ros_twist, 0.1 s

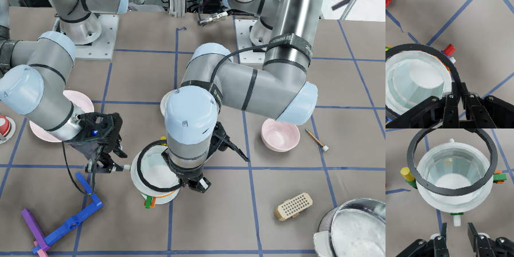R 588 -136 127, 7 41 -91, 98 -17 -1, 34. L 648 30 156, -1 -2 -100, 68 73 -2, 9. Camera 876 14 801, -50 5 -86, 1 100 5

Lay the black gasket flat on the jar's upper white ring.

right_twist: {linear: {x: 0.000, y: 0.000, z: 0.000}, angular: {x: 0.00, y: 0.00, z: 0.00}}
right_gripper: {position: 0.034}
left_twist: {linear: {x: 0.000, y: 0.000, z: 0.000}, angular: {x: 0.00, y: 0.00, z: 0.00}}
left_gripper: {position: 0.000}
